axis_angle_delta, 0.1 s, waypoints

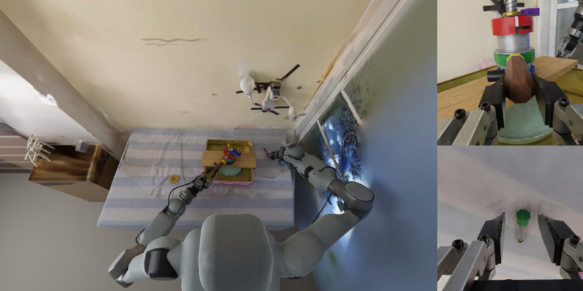R 581 -287 15, 40 24 -89, -51 86 0, 36. L 437 63 125, 71 -70 0, -70 -71 -1, 26. Camera 36 25 1293, 43 1 -90, 0 -100 -1

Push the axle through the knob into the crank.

right position: -0.1 0.1 -0.2; rotation: 0.07 0.46 -0.89 1.0; gripper: 3.7
left position: 0.0 0.1 0.0; rotation: -0.89 0.20 -0.42 0.8; gripper: 1.2
